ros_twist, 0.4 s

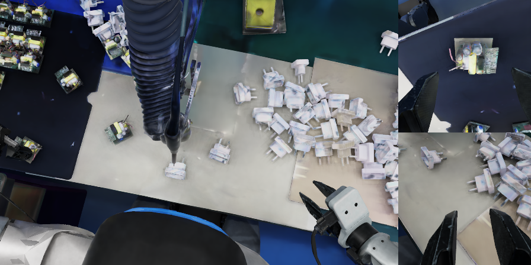R 162 -203 93, 54 60 -58, 74 -67 0, 28. L 131 383 55, 0 -3 -100, 32 95 -3, 66. Camera 100 -6 718, 20 4 -98, 21 -98 0

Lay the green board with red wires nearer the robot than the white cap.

right_twist: {linear: {x: 0.000, y: 0.000, z: 0.000}, angular: {x: 0.00, y: 0.00, z: 0.00}}
right_gripper: {position: 0.028}
left_twist: {linear: {x: -0.002, y: -0.002, z: 0.001}, angular: {x: 0.00, y: 0.00, z: 0.01}}
left_gripper: {position: 0.065}
